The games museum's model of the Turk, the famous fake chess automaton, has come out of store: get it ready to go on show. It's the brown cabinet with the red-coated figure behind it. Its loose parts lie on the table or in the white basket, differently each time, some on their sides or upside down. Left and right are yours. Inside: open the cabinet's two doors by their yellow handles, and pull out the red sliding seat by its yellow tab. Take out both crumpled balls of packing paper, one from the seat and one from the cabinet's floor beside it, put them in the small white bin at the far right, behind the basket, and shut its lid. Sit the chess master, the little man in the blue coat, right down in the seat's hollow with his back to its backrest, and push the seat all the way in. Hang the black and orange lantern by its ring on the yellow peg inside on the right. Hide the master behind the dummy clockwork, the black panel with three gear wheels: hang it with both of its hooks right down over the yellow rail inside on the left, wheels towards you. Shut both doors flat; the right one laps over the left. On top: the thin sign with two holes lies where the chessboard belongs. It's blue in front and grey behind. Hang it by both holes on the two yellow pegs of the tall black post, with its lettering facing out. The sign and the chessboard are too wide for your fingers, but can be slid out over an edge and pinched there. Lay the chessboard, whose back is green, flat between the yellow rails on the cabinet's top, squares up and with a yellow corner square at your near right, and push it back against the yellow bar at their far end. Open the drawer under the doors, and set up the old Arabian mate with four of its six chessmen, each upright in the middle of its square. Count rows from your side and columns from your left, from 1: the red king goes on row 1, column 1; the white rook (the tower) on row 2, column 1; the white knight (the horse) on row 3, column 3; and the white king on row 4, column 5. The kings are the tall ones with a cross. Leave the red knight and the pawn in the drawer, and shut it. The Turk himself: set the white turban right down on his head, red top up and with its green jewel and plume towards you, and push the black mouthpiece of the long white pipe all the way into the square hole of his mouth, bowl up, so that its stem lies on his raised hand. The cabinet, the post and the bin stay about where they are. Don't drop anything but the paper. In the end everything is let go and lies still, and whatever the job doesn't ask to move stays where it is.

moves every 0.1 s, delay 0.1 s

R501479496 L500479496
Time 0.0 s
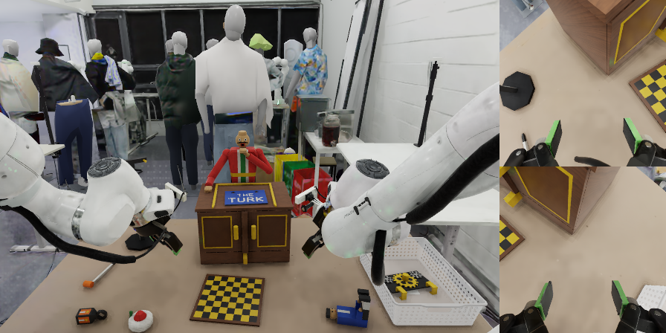C520 R546632444481586547578484561083e597520321 L440632447519586547580514442083e390521323

R501457493 L500457493
R513446489 L498443490495496500500
R523455488498501500500 L496447490489492500500
R535468491 L495451496487490501500
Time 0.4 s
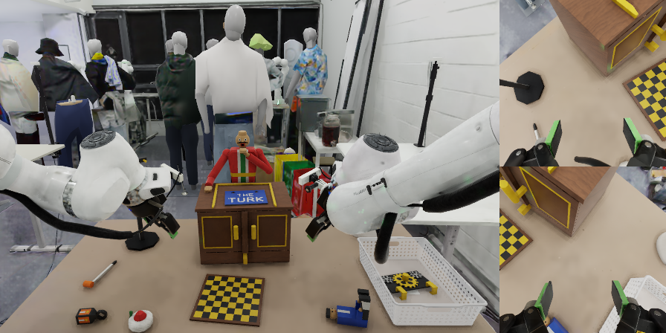C520 R551613441481586548578484560083e602522308 L439612444516589542584510446083e386522313

R538469491498501500500 L494449497487490501500
R541468490497501501500 L491449495487490502500
R540467490497501502500 L490450494487489501500
R538467490497500503500 L489450496487488502500
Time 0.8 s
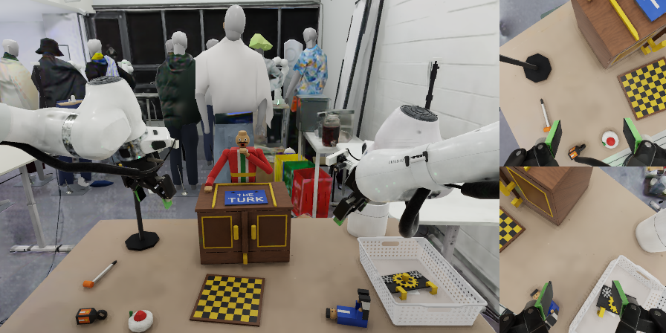C520 R565602438481587546580486559083e608526296 L436594442510595529590503457083e387522312

R538468490497499503500 L489451496486488502500
R537467489497498504500 L489457494488489503500
R537466489497498504500 L489464492490491503500
R537467486497498504500 L491476492493493502500
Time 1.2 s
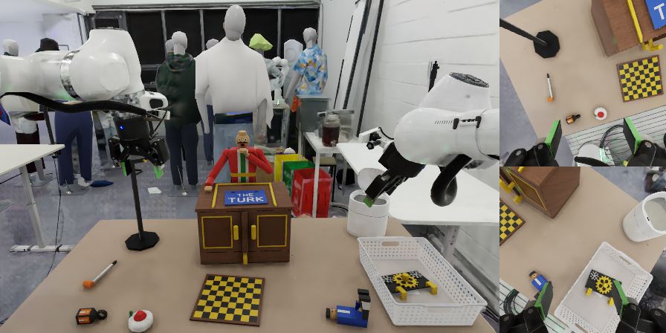C520 R582588434477588542580492560083e613531288 L431575440504599513596500472083e390521319

R536466485497498504500 L493482495494495501500
R530471486498498504500 L497492499497498501500
R525475488499498503500 L500497500
R517484492
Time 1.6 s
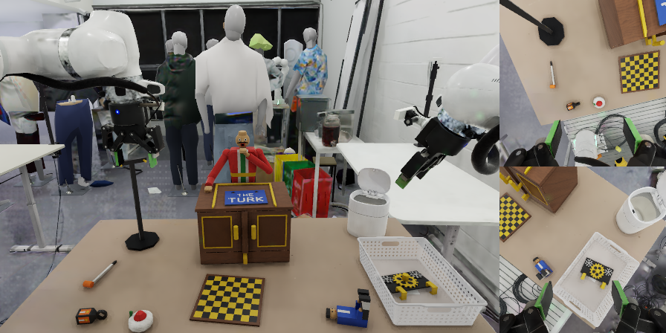C520 R596575429471587539578499562083e616534284 L429569438502600506598500478083e391521322

R513488493499499501500
R506495497
R502498499
hold
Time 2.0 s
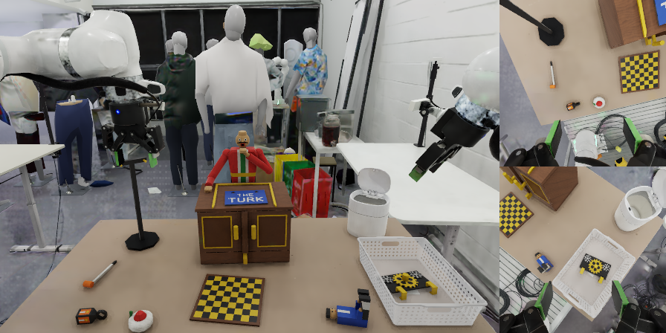C520 R600570426469587538578500563083e616535283 L429569438502600506598500478083e391521322

hold
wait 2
R479506506495502495500 L512516502507495499477
R459512512490503490500 L524532504513490498477
R446515516489505491489 L530544502517489499460
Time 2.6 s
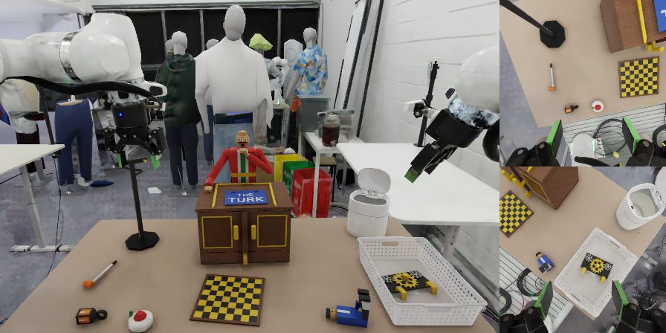C520 R595572427473590534578500562083e615533286 L432572439502599512599500483076e391521320

R452514515492508495489 L527541503516489499465
R456513510496510499478 L522533504514491499474
R451515510497511499488 L519529503512492499483
R450517512497511500477 L512519503508494499492
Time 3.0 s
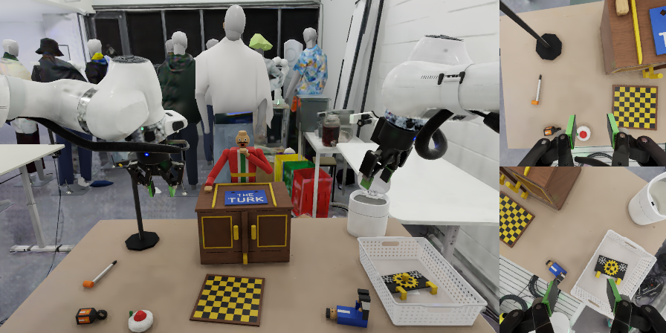C520 R574579433483595527585500552066e607526298 L444588440500594534600500498040e391523310

R452517513497511501486 L509513502506496500500
R452515513498511501480 L503505503503497500500
R452516512499510501488 L501502502
R450516513500510501489
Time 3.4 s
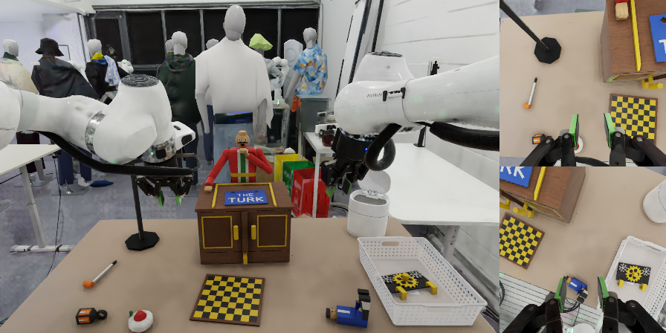C520 R553587438487596525593503537045e601522308 L447593440499591540600500503036e392523308

R451516513500510501494
R452516514501509500500
R452516514502508500500
R452515512503509500500
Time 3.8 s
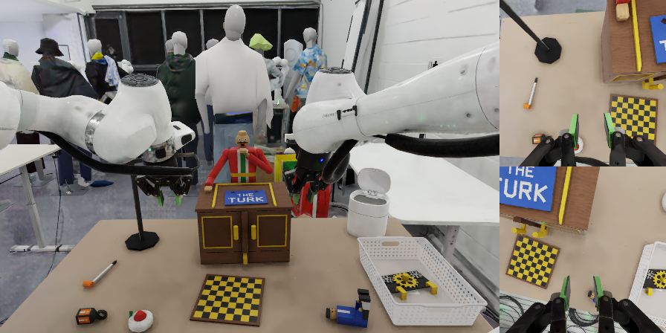C520 R529595444489595528597504523036e593520321 L447593441499591541600500503036e392523308

R452514510503510500500
R451511505506510498500
R450510501508510497500
R465516502507508498500
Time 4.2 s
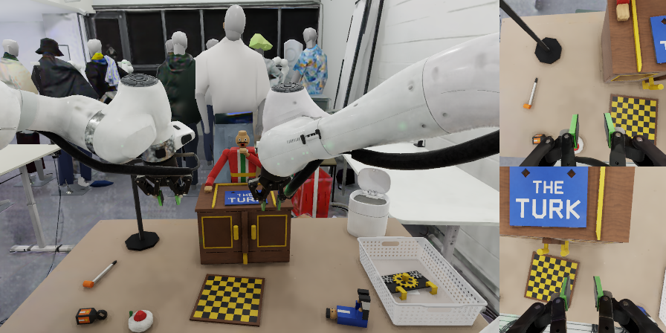C520 R511600446494594535599502511036e588520330 L447593441499591541600500503036e392523308

R481524508504505499500
R494522512503503499500
R492515507503502499500
R496503501
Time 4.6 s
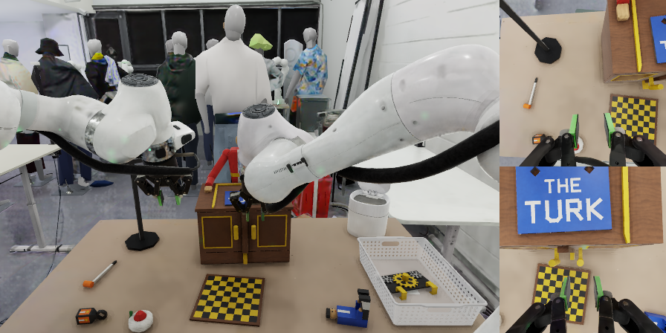C520 R502609448498591541600500504036e584522338 L447593441499591540600500503036e392523308

R500500501
R501499501
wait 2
R501513507
R501526513
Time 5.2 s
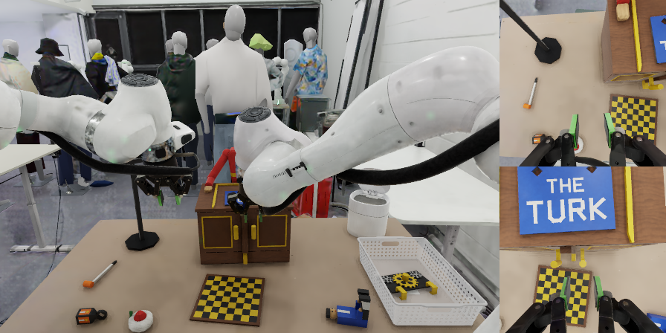C520 R502610449499591541600500504036e583522340 L447593441499591540600500503036e392523308

R501534517
R500529515
R500517509
R500512506
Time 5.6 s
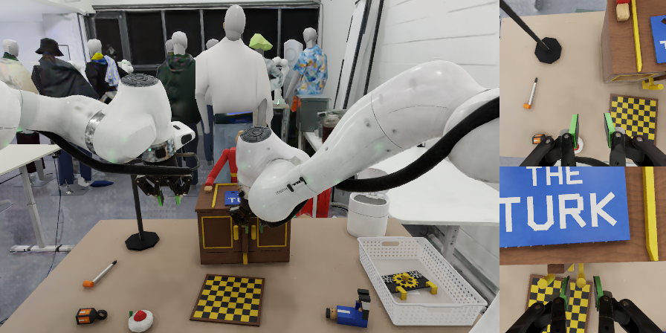C520 R502622454499591541600500504036e582524347 L447593441499591540600500503036e392523308

R500505504500500500464
R500501502500500500464
R500499501500500500466
R500500500500500500476
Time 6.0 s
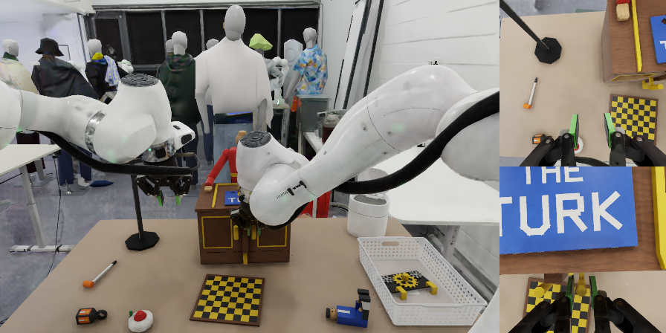C520 R502624456499591541600500504015e581525349 L447593441499591540600500503036e392523308

R501500499500500500485
R501500500500500500486
R501500500500500500486
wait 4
R504500492500492500490
R507500484500483500490
R510500480500480501490
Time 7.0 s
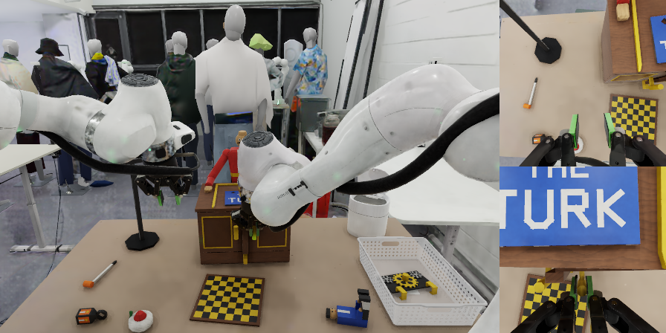C520 R503624454496591541599499512014e582524347 L447593441499591540600500503036e392523308

R511500481500481501490
R512500483499481500490
R513500483499481500490
R514500485499481500490
